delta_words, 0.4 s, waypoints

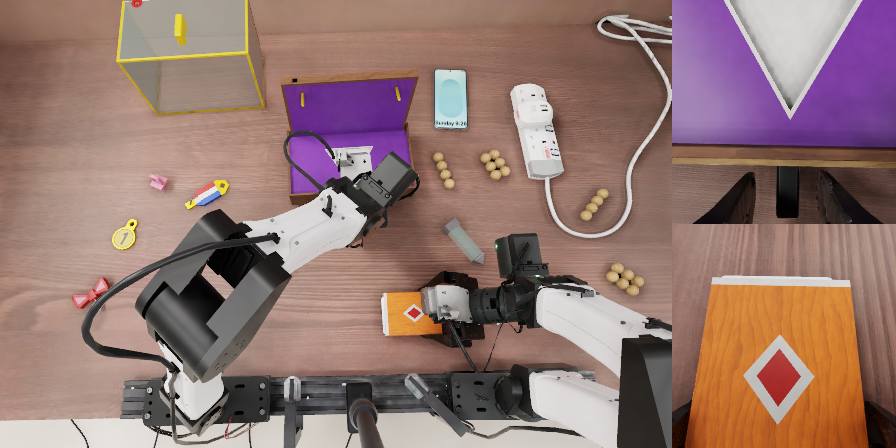R 157 766 76, -71 70 -1, -2 0 100, 74. L 28 755 274, -3 91 40, 100 0 8, 30. Camera 785, -1 95 30, 100 1 0

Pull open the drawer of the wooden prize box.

R near 1 tipaway 0 close 6 L right 0 tipaway 0 close 29
